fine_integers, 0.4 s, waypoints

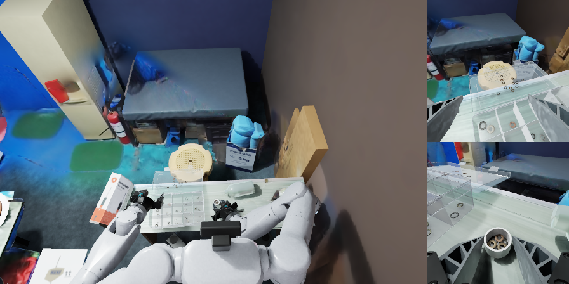R 366 8 13, 75 43 -50, 50 -87 0, 33. L 358 303 174, 79 -20 -58, -25 -97 -1, 83. Camera -133 9 1284, 57 1 -82, -2 -100 -2
36612,839,1273,-24289,-6478,-14035,3338,35782,30275,17435,26770,-3419,13884,8260

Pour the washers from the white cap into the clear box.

36623,833,1278,-24286,-6489,-14059,1974,35782,30275,17436,26770,-3419,13884,8260
